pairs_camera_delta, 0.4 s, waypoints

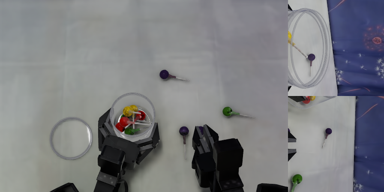R 131 85 805, -17 -64 75, 98 -17 7, 12. L -20 43 834, 32 -84 44, 94 32 -9, 99. Camera 862, 0 -29 -96

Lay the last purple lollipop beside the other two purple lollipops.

R: position x=+5 y=-68 z=+25 rotation rx=+18.9 ry=-7.3 rz=-19.1 grip=+1 | L: position x=+0 y=+0 z=+0 grip=-19
